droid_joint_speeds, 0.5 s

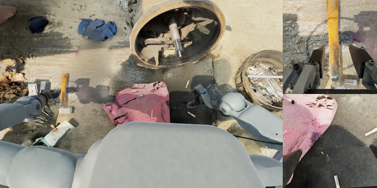R joints -53 24 -25 102 48 -26 -12, 337 -220 135, 27 43 -86, 70 -70 -13, 101. L joints -15 -9 114 -88 -101 -5 -5, 333 537 121, 46 3 -89, 7 -100 0, 37. Camera 95 33 1187, 22 1 -97, 5 -100 0

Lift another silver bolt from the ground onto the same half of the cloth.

[0.48, -0.04, -0.79, -0.06, -0.08, 0.05, 0.16, 0.00, 0.00, 0.00, 0.00, 0.00, 0.00, 0.00, 0.00, 0.63]
